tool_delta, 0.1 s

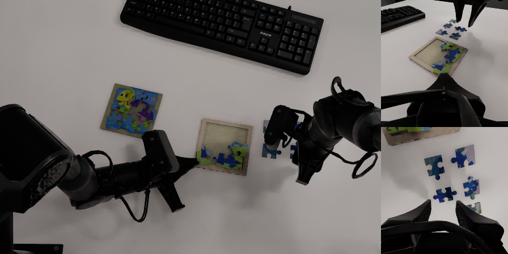R 222 821 232, 1 100 1, 38 -1 92, 46. L -6 837 212, 78 53 33, 39 0 -92, 0. Camera 852, -1 94 33, 100 1 0

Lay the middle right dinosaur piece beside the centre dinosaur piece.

R529489484503500497494 L496500500500497499500
